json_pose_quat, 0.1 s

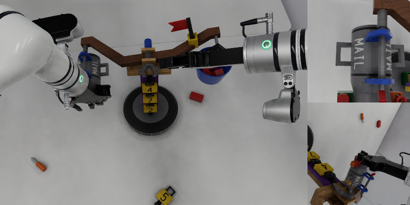R 397 -95 360, 33 81 -48, -41 58 70, 27. L 427 62 194, 20 -19 -96, -4 -98 19, 0. Camera 93 -28 799, 46 -5 -89, -11 -99 0
{"right": {"position": [0.397, -0.095, 0.360], "rotation": [0.248, -0.109, 0.855, 0.443], "gripper": 0.027}, "left": {"position": [0.427, 0.062, 0.194], "rotation": [0.095, 0.990, -0.011, 0.102], "gripper": 0.000}}

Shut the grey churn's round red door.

{"right": {"rotation": [0.248, -0.109, 0.854, 0.443], "gripper": 0.026}, "left": {"position": [0.426, 0.061, 0.193], "rotation": [0.096, 0.990, -0.011, 0.102]}}
